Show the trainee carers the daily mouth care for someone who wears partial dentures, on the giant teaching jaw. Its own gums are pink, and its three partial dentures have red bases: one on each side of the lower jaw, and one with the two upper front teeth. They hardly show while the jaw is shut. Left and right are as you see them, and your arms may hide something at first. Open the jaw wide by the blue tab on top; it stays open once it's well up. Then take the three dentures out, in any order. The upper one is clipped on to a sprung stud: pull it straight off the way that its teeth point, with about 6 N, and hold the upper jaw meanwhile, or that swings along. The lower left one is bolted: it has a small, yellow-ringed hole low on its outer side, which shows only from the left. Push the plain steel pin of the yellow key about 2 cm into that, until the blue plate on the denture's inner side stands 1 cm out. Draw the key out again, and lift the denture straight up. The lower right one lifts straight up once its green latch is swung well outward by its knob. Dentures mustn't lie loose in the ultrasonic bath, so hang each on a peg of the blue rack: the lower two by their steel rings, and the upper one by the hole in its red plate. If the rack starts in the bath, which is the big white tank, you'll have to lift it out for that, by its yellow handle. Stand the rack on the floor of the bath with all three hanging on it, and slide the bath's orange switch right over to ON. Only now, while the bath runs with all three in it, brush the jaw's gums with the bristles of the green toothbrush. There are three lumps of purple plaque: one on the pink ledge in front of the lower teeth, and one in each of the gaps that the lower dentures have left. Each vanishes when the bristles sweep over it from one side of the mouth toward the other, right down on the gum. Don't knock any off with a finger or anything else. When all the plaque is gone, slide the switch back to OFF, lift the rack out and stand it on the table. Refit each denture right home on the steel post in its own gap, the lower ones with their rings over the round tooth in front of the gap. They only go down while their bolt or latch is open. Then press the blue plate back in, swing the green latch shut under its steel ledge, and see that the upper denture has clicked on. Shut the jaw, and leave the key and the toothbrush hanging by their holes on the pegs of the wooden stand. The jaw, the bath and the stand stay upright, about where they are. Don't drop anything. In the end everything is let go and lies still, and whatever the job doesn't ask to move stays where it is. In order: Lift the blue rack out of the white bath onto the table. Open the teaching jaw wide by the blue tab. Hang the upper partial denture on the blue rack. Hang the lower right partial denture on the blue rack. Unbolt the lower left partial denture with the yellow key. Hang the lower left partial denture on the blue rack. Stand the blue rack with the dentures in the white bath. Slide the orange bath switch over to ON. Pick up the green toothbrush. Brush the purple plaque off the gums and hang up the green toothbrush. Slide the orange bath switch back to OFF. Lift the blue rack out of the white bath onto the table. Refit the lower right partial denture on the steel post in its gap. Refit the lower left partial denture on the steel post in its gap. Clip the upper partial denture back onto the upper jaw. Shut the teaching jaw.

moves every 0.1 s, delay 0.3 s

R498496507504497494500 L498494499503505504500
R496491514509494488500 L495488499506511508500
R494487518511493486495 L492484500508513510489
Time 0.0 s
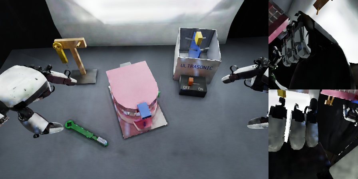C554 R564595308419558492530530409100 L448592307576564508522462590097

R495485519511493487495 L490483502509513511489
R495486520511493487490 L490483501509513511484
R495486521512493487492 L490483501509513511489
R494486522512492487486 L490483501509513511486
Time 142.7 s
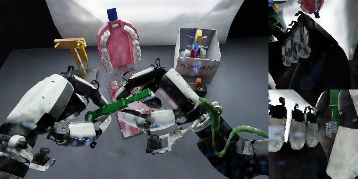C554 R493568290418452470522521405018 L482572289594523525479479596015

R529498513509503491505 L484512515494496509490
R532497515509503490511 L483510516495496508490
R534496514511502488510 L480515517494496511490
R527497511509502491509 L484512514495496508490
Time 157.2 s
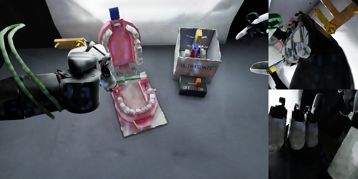C554 R559562318413547486544563436054 L475598329559577524464499593014

L503521499
L503522500
L508516502
L513511503
L519505505
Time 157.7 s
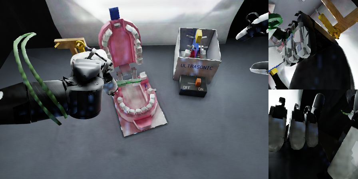C554 R559562318413547486544563436054 L476604329560577524464499593014

L524503505
L528495503499502496490
L532487504500503495490
L530471505502504495490
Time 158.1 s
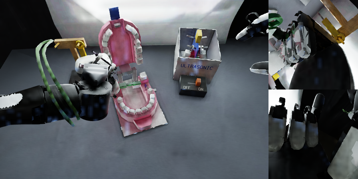C554 R559562318413547486544563436054 L476608330555580525461498592014

L529457505503505494490
L528466504503505493490
L521486500501503493490
L509499498
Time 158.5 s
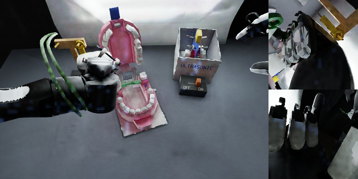C554 R559562318413547486544563436054 L477603331553581524460498592015

hold
hold
hold
hold
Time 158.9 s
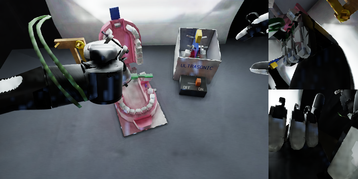C554 R559562318413547486544563436054 L485596331560576523465499594015

L492502498501499498490
L487502497502499496490
L482503496501498497490
L484501497501498498490
L488500498501499498490
L491501498501500498490
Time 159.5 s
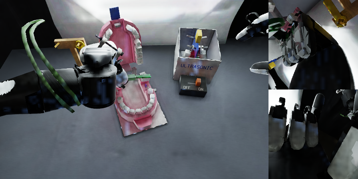C554 R559562318413547486544563436054 L482597330563573526462500593015

L491501498501500498490
L491501498501499498490
L491501498
L494500499501500499490
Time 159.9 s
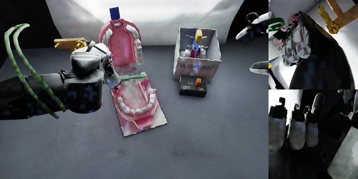C554 R559562318413547486544563436054 L478598330565571528461500592015

L498499499
L500499500
hold
hold
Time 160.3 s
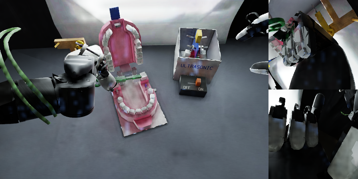C554 R559562318413547486544563436054 L476598329566569529460499592014

L501507500
L501514500
L502518499
L503518499499500501490
L506516500
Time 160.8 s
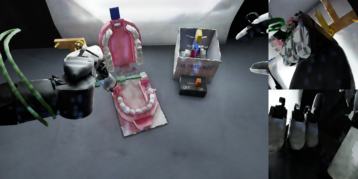C554 R559562318413547486544563436054 L476600329566569529460499592014

L508514501
L512509503
L515506504
L521505503
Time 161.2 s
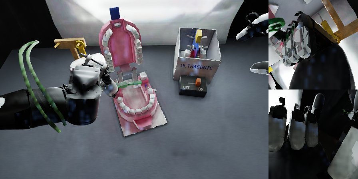C554 R559562318413547486544563436054 L477605329565570529460499591014

L526504503498502497490
L500500500500500500490
L500500500
L497500498
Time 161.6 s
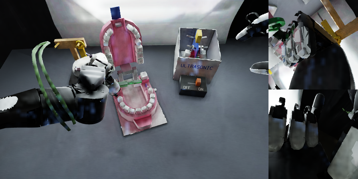C554 R559562318413547486544563436054 L477606331562572531457497590014

L497500499
hold
hold
hold
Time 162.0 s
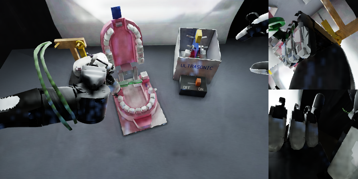C554 R559562318413547486544563436054 L477606331562572531458497591014

hold
L497491496498499501490
L494482493497499503490
L499476495495498508490
L504477496493496513490
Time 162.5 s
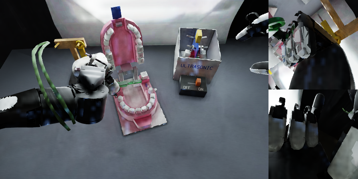C554 R559562318413547486544563436054 L476606330561573530458498591014

L516482500493495514490
L524488502494496515490
L521495502497498508490
L516499500
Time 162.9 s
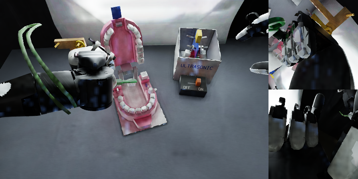C554 R559562318413547486544563436054 L474597328545585525454498589014

L505501499
hold
hold
hold
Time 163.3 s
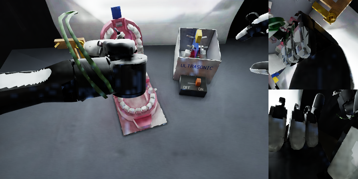C554 R559562318413547486544563436054 L481596328540589523454497589014

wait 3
L501506501
L502513502
L506513502
L511509503
L515503504
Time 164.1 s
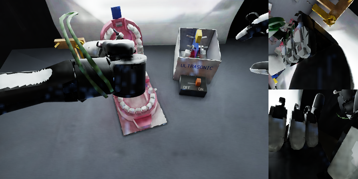C554 R559562318413547486544563436054 L480598329539589524452497588014

L516501504
L517501504
L521501504
L523495504501502497490
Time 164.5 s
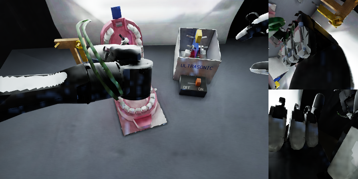C554 R559562318413547486544563436054 L482600330537590524451497587014

L525488503501503496490
L523476503501503495490
L521466502502504495490
L512477500501503498490
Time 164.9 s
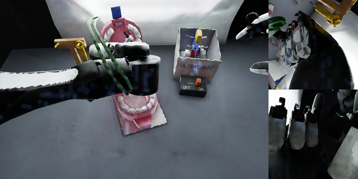C554 R559562318413547486544563436054 L482599331533591524449496586014

L501492500
L498501500
hold
hold
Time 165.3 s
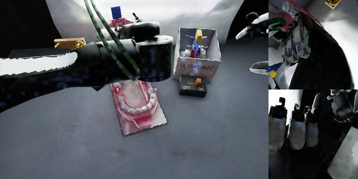C554 R559562318413547486544563436054 L490590332539589524453497588014

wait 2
R493509504504497494500 L488502496501498500490
R486518509508494487500 L476503492502496499490
R482521512509494485500 L472516492501496500490
R480522512509494486500 L475526495501497501490
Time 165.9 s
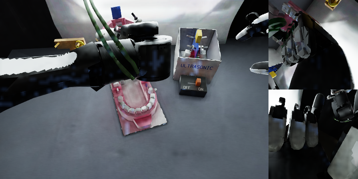C554 R559563319415551486547562438054 L489590331540588525452497588014

R486514508506496491500 L485521496
R485514508506496491500 L494508498
R483518511508494487500 L500499502
R481521513509494485500 L501498502
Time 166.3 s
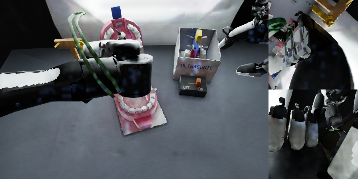C554 R553571322427567487563558449054 L479599328538589527448496585014

R478523513509493485500 L501499501
R478523512509493485500
R478522512510493484500
R477522512509493484500
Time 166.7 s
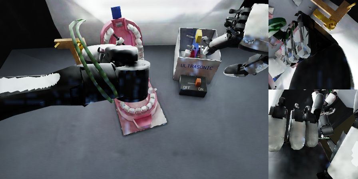C554 R548579327444582491578549462054 L479599328538589527448496585014

R476522512509493485500
R483514507506496492500
R484512506505496493500
R486513506506496491500
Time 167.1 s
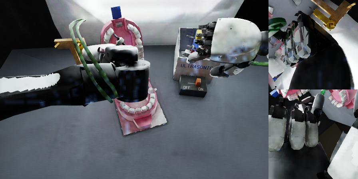C554 R541587332465594500591534475054 L479598328538588527448496585014

R487513508506497490500
R488508503503497495500
R490506503503497496500
R492507504503498495500
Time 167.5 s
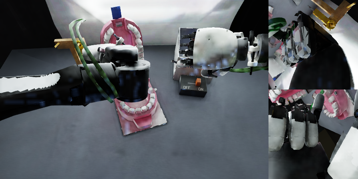C554 R537592334476597506595525482054 L479598328538588527448496585014

R493506505503498495500
R492505504503498496500
R492505503503498496500
R492505503502498496500
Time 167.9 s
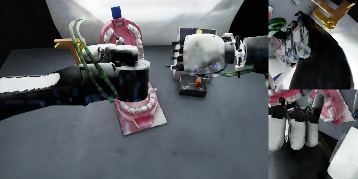C554 R535595336481598508597520485054 L479598328538588527448496585014

R493505503502498497500
R494503502
R496502501
R498501500
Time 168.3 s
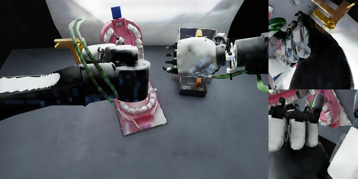C554 R533597337487598512598514488054 L479598328538588527448496585014

hold
hold
hold
R495494503502503507500
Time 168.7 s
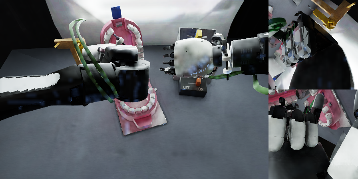C554 R532597337487598512598514489054 L479598328538588527448496585014

R491489505503505514500
R490489504500506517500
R490489503500506517500
R493494501500504510500
R497500498499501504500
R499502498
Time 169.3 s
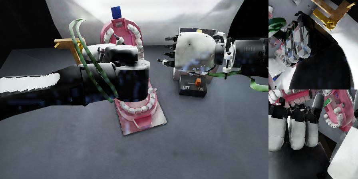C554 R528592340469593519592534482054 L479598328538588527448496585014

R499501498
hold
hold
hold
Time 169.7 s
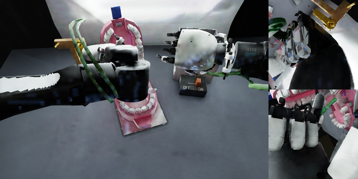C554 R528592340466592518591537481054 L479598328538588527448496585014

L503500501
L507501502
L510501502
L511502501
L510503501
L509503502
L510502503
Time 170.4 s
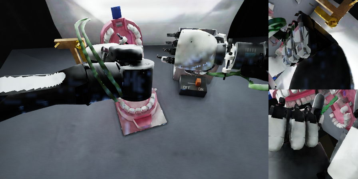C554 R528592340466592518591537481054 L482599329538588527448496586014

L512501503
L513501503
L512501502
L510501501
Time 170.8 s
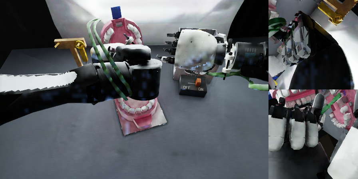C554 R528592340466592518591537481054 L485599330538588528448496586014

L509500501
L509500502
L509500502
L507501501
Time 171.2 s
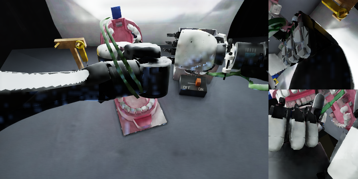C554 R528592340466592518591537481054 L489599331538588528449495586014

L504501500
hold
hold
hold
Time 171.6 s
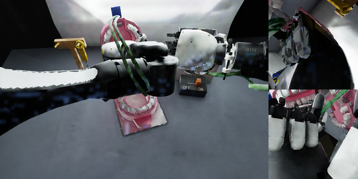C554 R528592340466592518591537481054 L492599332538588528449495586014

R509501495504501493496 L498487499
R518502490508502486500 L497473497
R527506484509502484486 L490467497503504501490
R534509483510503483487 L483470496504508503490
R536514484510503484482 L475482494505512506490
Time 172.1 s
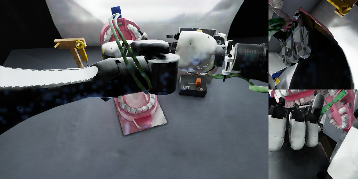C554 R529592339474593524594531483054 L492595331538589527449496586014

R532516486510503485488 L472490495506515507490
R525522491510503485493 L471495496507517508490
R518527493509503485500 L469496496506517507490
R509520495503502492500 L468496497506517507490
